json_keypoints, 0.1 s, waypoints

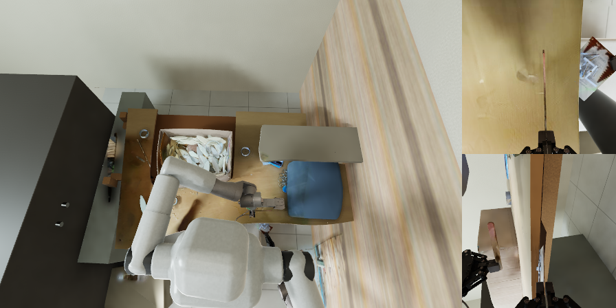R 103 -212 -5, 92 34 -20, -21 0 -98, 2. L 210 -137 57, -7 -12 -99, -100 -4 8, 1. Camera 63 -46 1204, 36 2 -93, 4 -100 -1
{"right": {"points": [-7.5, -253.1, 18.8, 104.9, -211.8, 5.8, 100.4, -211.9, -15.4]}, "left": {"points": [219.3, -123.5, 175.9, 200.1, -137.7, 57.9, 220.5, -137.0, 56.2]}}

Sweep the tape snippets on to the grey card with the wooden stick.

{"right": {"points": [-8.0, -253.6, 17.4, 104.4, -212.2, 5.3, 100.6, -212.3, -14.3]}, "left": {"points": [225.9, -123.7, 178.3, 208.3, -137.5, 60.0, 228.2, -136.7, 58.6]}}
